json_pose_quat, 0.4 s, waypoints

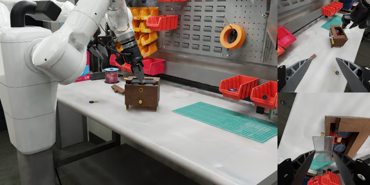R 487 -59 156, 21 -28 -94, 80 61 0, 48. L 493 238 222, 35 -57 -74, -86 -52 0, 68. Camera -434 -978 471, 67 69 -28, 72 -70 0
{"right": {"position": [0.487, -0.059, 0.156], "rotation": [0.157, 0.437, 0.882, -0.080], "gripper": 0.048}, "left": {"position": [0.493, 0.238, 0.222], "rotation": [0.176, 0.813, -0.458, 0.314], "gripper": 0.068}}

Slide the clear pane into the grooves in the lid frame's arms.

{"right": {"position": [0.479, -0.052, 0.146], "rotation": [0.156, 0.442, 0.880, -0.079], "gripper": 0.005}, "left": {"position": [0.492, 0.238, 0.222], "rotation": [0.176, 0.813, -0.459, 0.314], "gripper": 0.067}}
